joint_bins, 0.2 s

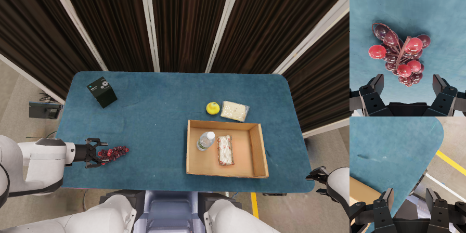R joints -28 -33 -38 -161 -26 130 -33, 156 -561 206, 0 0 -100, -83 -55 0, 46. L joints 14 5 24 -162 -54 132 -60, 263 337 56, 15 -61 -78, 97 23 1, 70. Camera 162 -10 865, 36 1 -93, 4 -100 1

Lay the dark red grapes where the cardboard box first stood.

128 128 128 128 128 128 128 137 123 140 122 130 110 140 136 209
